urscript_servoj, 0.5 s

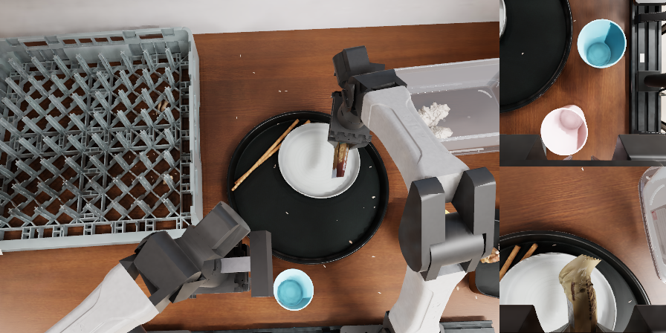R joints 10 116 93 -53 6 20, 395 -177 88, 25 -6 -97, -18 -98 1, 26. L joints -49 65 57 -65 10 40, 128 95 158, 5 -32 -95, -100 0 -5, 20. Camera 37 17 902, 36 1 -93, -3 -100 -2
servoj([0.1744, 2.0272, 1.6149, -0.9262, 0.1006, 0.3436]) # right
rq_move(167) # right
servoj([-0.8556, 1.1396, 0.9902, -1.1408, 0.1750, 0.6967]) # left
rq_move(185) # left

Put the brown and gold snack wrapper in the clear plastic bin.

servoj([0.1760, 1.9958, 1.6325, -0.9514, 0.1100, 0.3519]) # right
rq_move(255) # right
rq_move(186) # left
